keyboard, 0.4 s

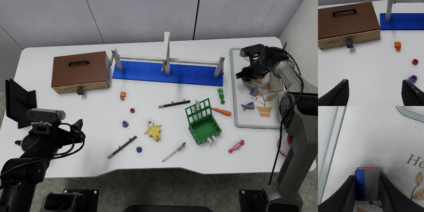R 328 816 481, -7 96 29, 97 0 24, 26. L -295 622 221, 8 66 74, 99 0 -11, 61. Camera 844, -4 92 40, 100 4 0

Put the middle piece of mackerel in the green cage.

R> r5 x26 L> x1
